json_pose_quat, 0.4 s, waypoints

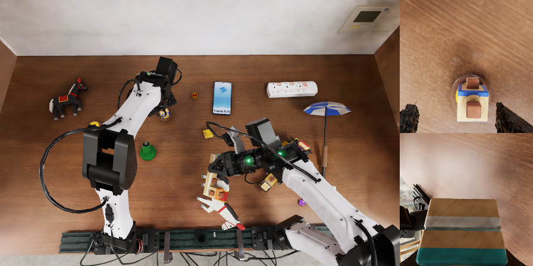R 198 -30 156, -1 78 -63, 22 -61 -76, 31. L 453 163 95, 30 18 -93, 49 -87 -1, 61. Camera 14 29 860, 39 -2 -92, -2 -100 1
{"right": {"position": [0.198, -0.030, 0.156], "rotation": [0.428, -0.897, -0.100, -0.042], "gripper": 0.031}, "left": {"position": [0.453, 0.163, 0.095], "rotation": [0.052, -0.953, -0.245, -0.173], "gripper": 0.061}}

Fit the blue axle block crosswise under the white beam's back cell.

{"right": {"position": [0.200, -0.031, 0.155], "rotation": [0.423, -0.900, -0.098, -0.048], "gripper": 0.000}, "left": {"position": [0.444, 0.141, 0.084], "rotation": [0.023, -0.962, -0.233, -0.140], "gripper": 0.062}}
